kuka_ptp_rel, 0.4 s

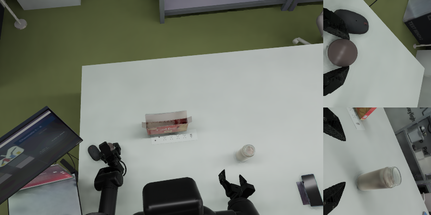R joints 46 -25 9 -95 -48 -25 -9, 236 -371 96, 85 -17 -51, -35 -89 -29, 95. L joints 3 10 -6 -80 33 21 32, 454 324 29, 63 32 -71, 45 -89 0, 67. Camera 70 10 1468, 39 -2 -92, -10 -99 -2

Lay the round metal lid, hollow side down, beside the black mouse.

R: PTP_REL {A1 -12.30, A2 6.64, A3 -1.96, A4 25.25, A5 15.42, A6 -13.07, A7 -2.01}
L: PTP_REL {A1 -2.05, A2 2.71, A3 -5.07, A4 5.48, A5 4.16, A6 -5.36, A7 0.96}
L: GRIP(26.0)
